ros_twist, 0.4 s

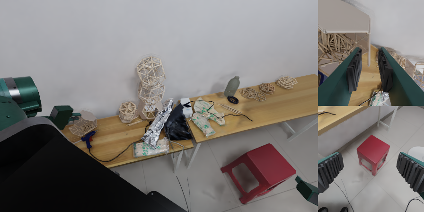R 541 -468 195, 72 0 -69, -1 -100 -1, 80. L 270 778 189, 72 1 -69, 67 -25 70, 23. Base. Head 30 50. Camera 47 40 969, 55 33 -77, 51 -86 -1

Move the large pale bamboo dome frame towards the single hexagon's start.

right_twist: {linear: {x: 0.000, y: 0.000, z: 0.000}, angular: {x: 0.00, y: 0.00, z: 0.00}}
right_gripper: {position: 0.080}
left_twist: {linear: {x: 0.023, y: -0.010, z: -0.036}, angular: {x: -0.03, y: 0.01, z: 0.03}}
left_gripper: {position: 0.022}
cmd_vel: {linear: {x: 0.000, y: 0.000}, angular: {z: 0.000}}
head: {pan: 0.00, tilt: 0.00}
